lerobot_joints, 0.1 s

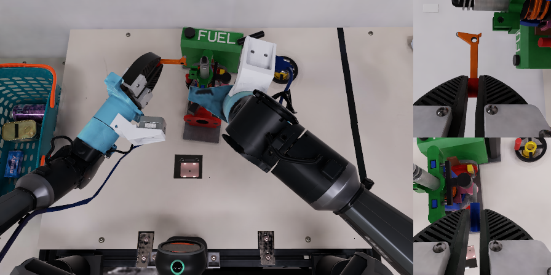R joints 46 91 -83 -24 64 68, 330 -63 212, 54 3 -84, -19 -97 -16, 10. L joints -20 91 -32 16 -53 80, 403 90 214, 85 -53 -2, -3 1 -100, 11. Camera 106 -15 709, 28 1 -96, 0 -100 -1
{"right_j1.pos": 45.9, "right_j2.pos": 90.5, "right_j3.pos": -82.7, "right_j4.pos": -24.5, "right_j5.pos": 64.0, "right_j6.pos": 67.7, "right_grip.pos": 10, "left_j1.pos": -20.3, "left_j2.pos": 90.9, "left_j3.pos": -32.3, "left_j4.pos": 16.2, "left_j5.pos": -53.1, "left_j6.pos": 80.2, "left_grip.pos": 11}

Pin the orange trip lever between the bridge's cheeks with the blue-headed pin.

{"right_j1.pos": 48.1, "right_j2.pos": 90.1, "right_j3.pos": -85.6, "right_j4.pos": -22.8, "right_j5.pos": 65.2, "right_j6.pos": 65.5, "right_grip.pos": 0, "left_j1.pos": -21.2, "left_j2.pos": 92.2, "left_j3.pos": -32.9, "left_j4.pos": 16.4, "left_j5.pos": -56.0, "left_j6.pos": 79.9, "left_grip.pos": 0}
